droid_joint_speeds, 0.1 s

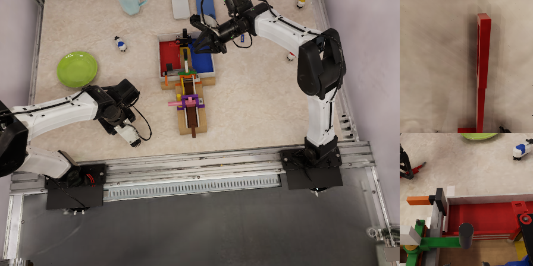R joints 29 122 97 -32 -54 -40, 376 -40 140, -11 86 -49, 98 2 -17, 24. L joints -47 87 44 -45 -6 99, 173 240 17, 10 5 -99, -55 83 -2, 49. Camera -143 -11 912, 28 -2 -96, -8 -100 0

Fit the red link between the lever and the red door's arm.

[0.00, 0.00, 0.00, 0.00, 0.00, 0.00, 0.75, 0.00, 0.00, 0.00, 0.00, 0.00, 0.00, 0.48]
